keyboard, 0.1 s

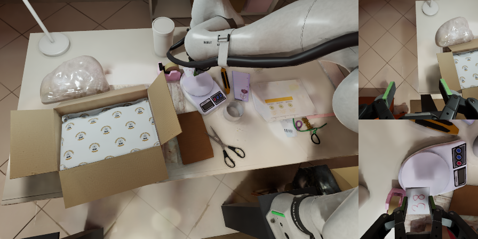R 116 688 526, 0 100 -1, 41 -1 -91, 48. L -587 397 152, -8 87 48, 99 0 17, 91. Camera 809, 7 92 39, 100 -8 0

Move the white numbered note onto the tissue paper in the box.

R> a1 r12 s2 q1 x40
